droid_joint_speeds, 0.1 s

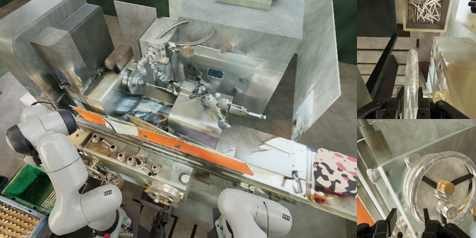R joints -19 -64 141 -128 -18 126 -98, 69 54 -17, 95 -14 -29, -20 45 -87, 44. L joints 27 43 22 -115 -34 126 1, 336 630 -48, -10 -42 -90, 95 -30 3, 23. Camera -146 -50 1169, 57 2 -82, 2 -100 -2

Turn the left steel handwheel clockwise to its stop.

[0.00, 0.00, 0.00, 0.00, 0.00, 0.00, 0.00, 0.50, -0.08, -0.14, 0.02, -0.19, 0.00, 0.14, -0.01, 0.85]
